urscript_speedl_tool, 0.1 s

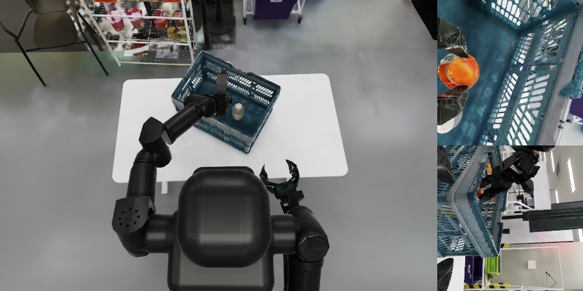R 213 1115 288, -25 7 97, 97 6 24, 95. L 2 1227 628, 5 83 56, 100 0 -9, 40. Camera 1392, -1 96 29, 100 2 0

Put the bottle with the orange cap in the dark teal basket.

speedl(in_tool([0.000, 0.000, 0.000, 0.00, 0.00, 0.00]), a=5) # right
rq_move(0) # right
speedl(in_tool([-0.021, 0.006, 0.043, 0.00, 0.00, 0.00]), a=5) # left
rq_move(255) # left
